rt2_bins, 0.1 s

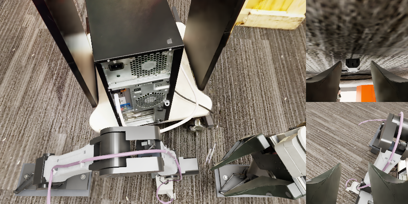R -37 -117 503, -42 89 -17, 89 44 13, 44. L 116 -27 14, 30 7 -95, -12 99 3, 48. Camera -75 9 895, 43 0 -90, 0 -100 1

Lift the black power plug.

0 129 128 128 128 128 127 125 128 128 128 128 128 128 114
